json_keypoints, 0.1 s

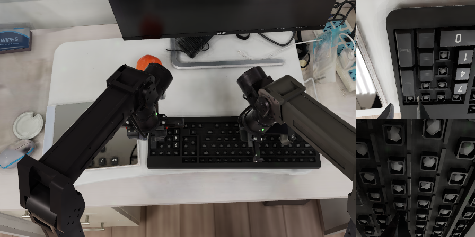R 317 -91 25, 0 24 -97, -100 2 0, 0. L 307 139 60, -8 1 -100, -2 -100 -1, 24. Camera 5 7 867, 40 7 -91, 0 -100 -8
{"right": {"points": [316.7, -119.8, 141.1, 326.8, -91.0, 24.6, 306.8, -90.6, 24.7]}, "left": {"points": [315.9, 137.0, 180.0, 306.2, 116.6, 60.1, 307.2, 160.5, 60.6]}}

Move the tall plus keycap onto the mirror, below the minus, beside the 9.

{"right": {"points": [316.8, -117.0, 132.9, 325.1, -87.2, 16.5, 305.1, -87.0, 16.8]}, "left": {"points": [315.8, 134.5, 174.3, 305.3, 114.9, 54.4, 306.1, 157.9, 55.0]}}
